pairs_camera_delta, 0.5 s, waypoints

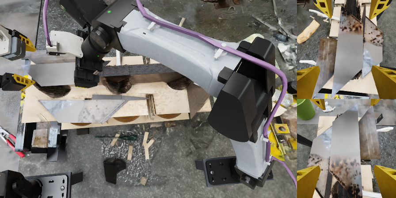R -196 -97 495, -64 25 72, -8 -96 26, 93. L -326 -94 478, 59 11 80, 14 96 -24, 92. Camera 575, 4 -32 -95

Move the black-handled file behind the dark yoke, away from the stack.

R: position x=+69 y=+30 z=-33 rotation rx=+0.3 ry=+2.6 rz=+1.1 grip=+1 | L: position x=-35 y=+3 z=-42 rotation rx=+0.4 ry=-3.0 rz=-9.7 grip=+1
